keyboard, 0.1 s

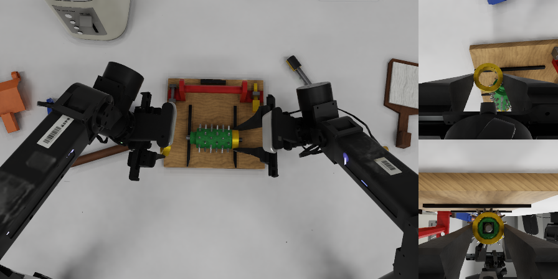R 68 710 175, -87 50 1, -1 0 -100, 42. L -96 680 155, 42 91 -5, 11 1 99, 41. Camera 759, 0 97 24, 100 0 0

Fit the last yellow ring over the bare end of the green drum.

R> x42 L> d1 r2 w6 q1 l4 x41
